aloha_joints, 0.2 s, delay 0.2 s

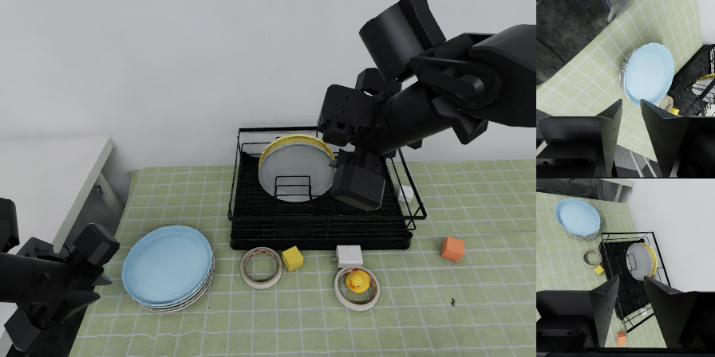R joints 31 96 92 -49 -3 -42, 372 -57 327, 48 36 -80, 86 -34 37, 36. L joints 24 83 49 -46 21 -23, 266 347 153, 29 -25 -92, 66 -65 38, 25. Camera 27 56 663, 67 -1 -74, -6 -100 -4
[0.411, 1.449, 0.856, -0.804, 0.361, -0.409, 0.30, 0.549, 1.682, 1.608, -0.851, -0.052, -0.727, 0.42]

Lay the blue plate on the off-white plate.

[0.415, 1.433, 0.871, -0.835, 0.361, -0.405, 0.30, 0.549, 1.682, 1.608, -0.851, -0.052, -0.727, 0.42]
